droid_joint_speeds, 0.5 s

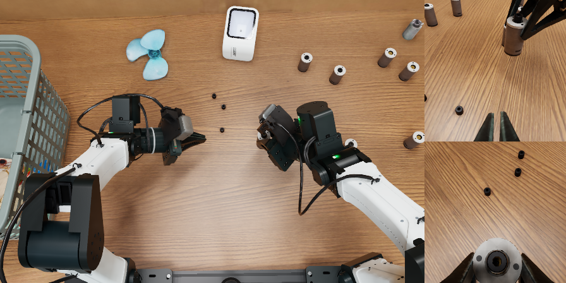R joints 20 82 40 -7 -21 -21, 318 -72 109, 46 54 -71, 75 -66 -1, 30. L joints -3 100 47 -9 64 56, 319 80 113, 15 -91 -38, -98 -20 8, 3. Camera 33 29 902, 33 3 -94, -1 -100 -4

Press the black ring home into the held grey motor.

[0.05, 0.30, -0.06, 0.31, -0.11, -0.15, 0.81, -0.18, 0.30, 0.37, -0.36, 0.05, 0.30, 0.98]
